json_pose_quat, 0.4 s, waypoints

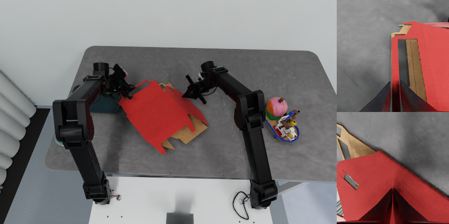R 484 -21 34, 3 72 -69, -52 -58 -63, 0. L 475 229 107, 50 -57 -66, -76 -65 -1, 9. Camera -137 34 872, 53 2 -85, 3 -100 -1
{"right": {"position": [0.484, -0.021, 0.034], "rotation": [0.380, -0.885, 0.253, 0.092], "gripper": 0.000}, "left": {"position": [0.475, 0.229, 0.107], "rotation": [0.169, 0.826, -0.382, 0.379], "gripper": 0.009}}

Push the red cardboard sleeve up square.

{"right": {"position": [0.484, -0.024, 0.031], "rotation": [0.371, -0.889, 0.250, 0.095]}, "left": {"position": [0.498, 0.204, 0.122], "rotation": [0.171, 0.828, -0.373, 0.381], "gripper": 0.000}}
